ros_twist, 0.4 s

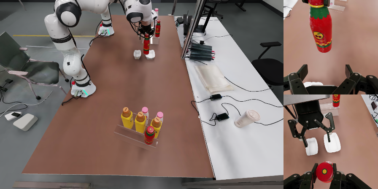R 543 -167 353, 8 49 -87, 99 -17 -1, 36. L 520 -66 256, 1 -70 -71, -100 -4 2, 81. Camera 534 -1246 930, -2 59 -80, 100 4 0

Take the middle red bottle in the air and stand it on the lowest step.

right_twist: {linear: {x: -0.024, y: 0.038, z: -0.018}, angular: {x: 0.00, y: 0.00, z: 0.06}}
right_gripper: {position: 0.000}
left_twist: {linear: {x: 0.000, y: -0.001, z: 0.001}, angular: {x: 0.01, y: 0.00, z: 0.01}}
left_gripper: {position: 0.082}
